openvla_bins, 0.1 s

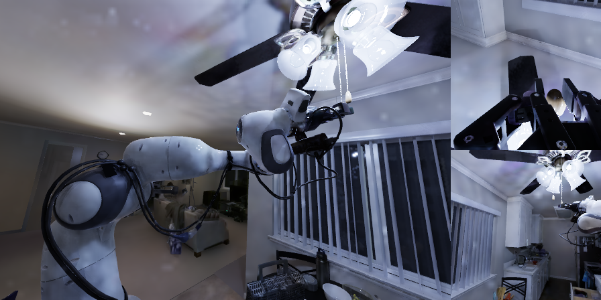R 372 -116 443, 97 -18 15, -12 14 98, 25. Camera 867, 6 -99 16

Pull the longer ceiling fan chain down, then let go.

124 129 127 128 128 128 193
